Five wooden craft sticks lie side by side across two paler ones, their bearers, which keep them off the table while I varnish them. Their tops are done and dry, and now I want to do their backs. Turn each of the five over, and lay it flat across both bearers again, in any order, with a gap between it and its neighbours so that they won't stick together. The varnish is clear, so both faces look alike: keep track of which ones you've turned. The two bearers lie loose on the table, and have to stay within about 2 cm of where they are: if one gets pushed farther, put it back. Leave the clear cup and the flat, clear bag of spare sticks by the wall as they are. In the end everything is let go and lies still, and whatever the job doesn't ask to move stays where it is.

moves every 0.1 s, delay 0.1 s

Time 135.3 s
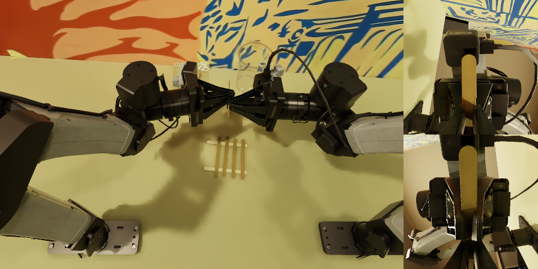C564 R514600317400503508501598479008 L518602323598505521501402521008

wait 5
R500499500500500500515
R500499500500500500515
R500500500500500500508
hold
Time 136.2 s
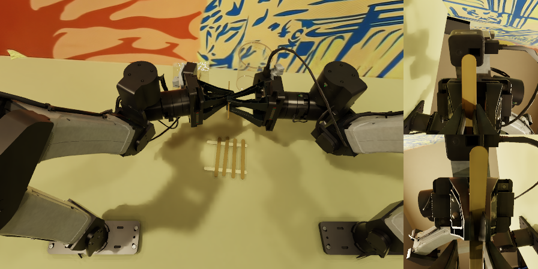C564 R514600317400503508501598480022 L518602323598506521502402521008

R501502499
R501502499
R508502507499503500540
R514502515499506500540
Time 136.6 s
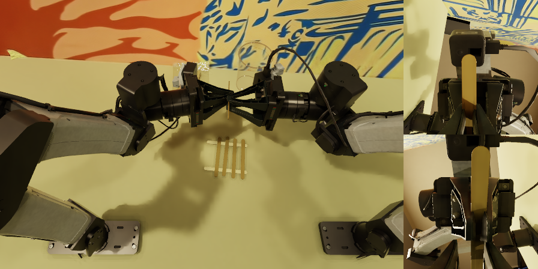C564 R514599317400502508501598480033 L518602323598506521502402521008

R523503523499509499521 L497488508503498500500
R528504529498512499500 L493477516505495500500
R535504533498514499500 L504495520502493508500
R539504535498515499500 L517512523501492515500
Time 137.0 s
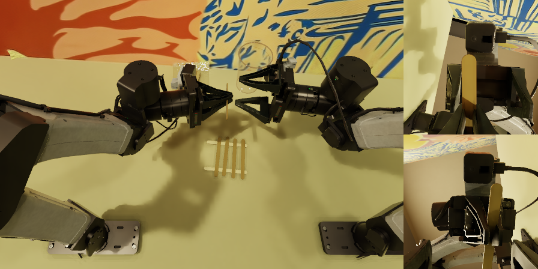C564 R520599324401502517499598481064 L518604323597510521504403524008

R544504535498516499500 L524528519503491526500
R546504533498516500500 L524535516506491533500
R543504529498515500500 L516533511512493538500
R540504524498513500500 L509530509516496541500
